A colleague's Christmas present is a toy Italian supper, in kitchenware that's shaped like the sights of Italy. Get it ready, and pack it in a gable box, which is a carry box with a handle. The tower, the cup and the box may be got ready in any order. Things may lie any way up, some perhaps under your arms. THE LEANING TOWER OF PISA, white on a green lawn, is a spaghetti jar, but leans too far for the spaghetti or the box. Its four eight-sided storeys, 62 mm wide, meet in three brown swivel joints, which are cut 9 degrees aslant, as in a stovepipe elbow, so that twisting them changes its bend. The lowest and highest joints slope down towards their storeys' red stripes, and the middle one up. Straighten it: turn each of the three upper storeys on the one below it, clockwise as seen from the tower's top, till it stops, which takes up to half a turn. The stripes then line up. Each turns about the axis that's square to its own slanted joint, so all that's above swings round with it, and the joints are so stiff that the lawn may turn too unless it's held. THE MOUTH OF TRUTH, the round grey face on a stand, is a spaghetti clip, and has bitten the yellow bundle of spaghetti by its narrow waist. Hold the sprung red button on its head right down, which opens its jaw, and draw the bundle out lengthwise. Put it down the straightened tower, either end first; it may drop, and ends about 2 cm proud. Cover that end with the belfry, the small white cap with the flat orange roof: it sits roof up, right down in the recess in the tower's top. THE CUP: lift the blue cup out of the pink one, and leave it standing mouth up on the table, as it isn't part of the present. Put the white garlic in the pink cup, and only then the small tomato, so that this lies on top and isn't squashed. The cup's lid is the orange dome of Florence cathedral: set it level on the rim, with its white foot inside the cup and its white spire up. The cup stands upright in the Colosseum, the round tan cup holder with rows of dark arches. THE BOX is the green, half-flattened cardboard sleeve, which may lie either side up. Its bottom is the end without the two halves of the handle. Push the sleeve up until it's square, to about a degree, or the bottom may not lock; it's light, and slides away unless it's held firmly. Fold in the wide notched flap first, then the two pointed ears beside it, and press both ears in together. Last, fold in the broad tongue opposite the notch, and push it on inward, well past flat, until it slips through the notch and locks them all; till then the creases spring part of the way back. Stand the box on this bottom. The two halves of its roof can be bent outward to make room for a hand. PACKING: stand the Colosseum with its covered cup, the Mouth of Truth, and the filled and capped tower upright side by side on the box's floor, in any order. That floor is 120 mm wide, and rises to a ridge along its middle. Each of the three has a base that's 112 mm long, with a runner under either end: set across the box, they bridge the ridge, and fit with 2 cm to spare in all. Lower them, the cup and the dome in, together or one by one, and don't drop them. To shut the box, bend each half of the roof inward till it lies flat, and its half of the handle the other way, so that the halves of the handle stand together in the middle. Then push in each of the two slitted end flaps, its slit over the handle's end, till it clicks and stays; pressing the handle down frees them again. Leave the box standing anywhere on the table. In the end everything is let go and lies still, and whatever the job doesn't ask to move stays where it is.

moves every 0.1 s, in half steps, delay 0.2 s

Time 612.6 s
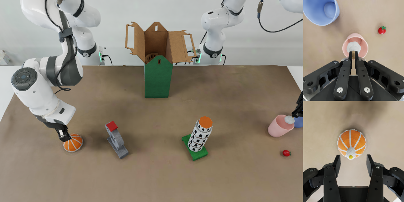C555 R418695340501600502548501412051e401600456 L657684363499600502474501404009e618596474

L498548488
L501550486
L501552484
L501554482
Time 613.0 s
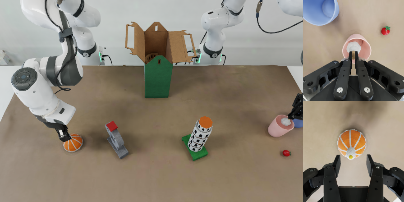C555 R418695340501600502548501412051e401600456 L657690365499600502474501404009e618596474

L501554482
L501556480
L501556480
L503554480
